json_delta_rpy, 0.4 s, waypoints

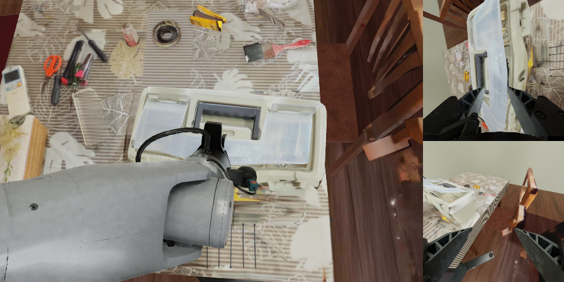R 256 -395 266, 77 31 -56, 39 -92 3, 78. L 355 51 240, 55 -7 -83, -83 10 -55, 41. Camera 161 10 859, 33 7 -94, 2 -100 -6

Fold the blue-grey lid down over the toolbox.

{"left": {"position": {"x": -10.6, "y": 1.6, "z": -29.5}, "rotation": {"roll": 0.2, "pitch": -1.7, "yaw": -0.2}, "grip": 0.53}}
